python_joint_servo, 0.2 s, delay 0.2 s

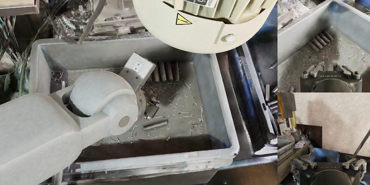R joints -131 51 121 121 65 -34 -55, 304 -452 290, 88 38 -28, 39 -92 0, 102. L joints 134 28 -83 -117 -108 39 -21, 499 165 42, 45 -28 -85, -60 -79 -6, 22. Camera 159 194 730, 46 -1 -89, -2 -100 0
right.servo_j([-2.288, 0.882, 2.107, 2.105, 1.136, -0.600, -0.959])
right.gripper.move(0.102)
left.servo_j([2.338, 0.486, -1.451, -2.034, -1.889, 0.685, -0.364])
left.gripper.move(0.022)

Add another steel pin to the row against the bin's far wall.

left.servo_j([2.195, 0.440, -1.286, -2.031, -1.481, 0.684, 0.095])
left.gripper.move(0.023)
